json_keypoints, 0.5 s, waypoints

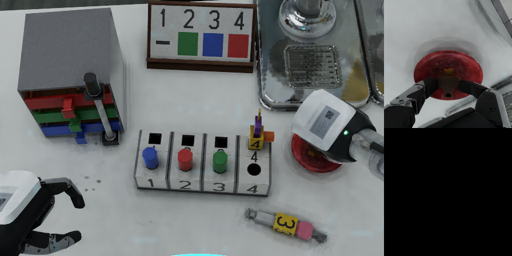R 387 -201 38, 19 -19 -96, 71 71 0, 27, tips 11 111 169, 7 159 176, -1 112 105, -22 117 102, -41 128 102. L 217 189 132, 3 -70 -72, 99 -6 9, 34, tips 13 109 163, 20 164 177, 17 111 102, 38 117 97, 57 126 93. Camera -18 -4 843, 48 3 -88, 2 -100 -3
{"right": {"points": [364.1, -178.4, 153.7, 370.2, -217.2, 37.9, 403.2, -184.2, 38.0], "thumb": [11.4, 111.3, 168.6], "index": [7.4, 158.8, 176.0], "middle": [-1.2, 112.1, 104.5], "ring": [-21.9, 117.0, 101.8], "little": [-41.1, 127.6, 102.2]}, "left": {"points": [213.6, 272.3, 218.6, 243.9, 187.2, 135.0, 190.5, 190.2, 129.9], "thumb": [13.4, 108.6, 163.4], "index": [19.8, 164.4, 176.7], "middle": [17.0, 111.5, 101.6], "ring": [37.8, 117.2, 96.8], "little": [57.0, 125.6, 93.5]}}

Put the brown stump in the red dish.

{"right": {"points": [362.5, -177.6, 142.9, 362.9, -222.8, 27.5, 406.2, -179.2, 27.0], "thumb": [11.4, 111.0, 168.6], "ring": [-21.9, 117.0, 101.7]}, "left": {"points": [213.7, 273.0, 218.1, 246.9, 187.8, 134.8, 186.7, 191.3, 129.2], "thumb": [13.4, 109.7, 163.0], "index": [19.8, 163.0, 176.4]}}
